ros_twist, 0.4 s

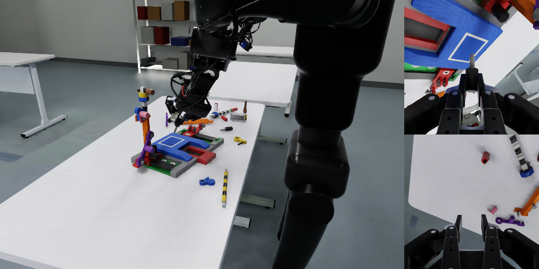R 495 -389 194, 46 14 -88, -53 83 -15, 31. L 425 114 135, 52 -37 -77, 83 42 35, 17. Camera 28 912 470, 34 -85 -40, -93 -37 0

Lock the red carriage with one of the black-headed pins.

right_twist: {linear: {x: 0.000, y: 0.000, z: 0.000}, angular: {x: 0.00, y: 0.00, z: 0.00}}
right_gripper: {position: 0.031}
left_twist: {linear: {x: 0.020, y: -0.105, z: -0.029}, angular: {x: -0.35, y: 0.16, z: 0.34}}
left_gripper: {position: 0.000}
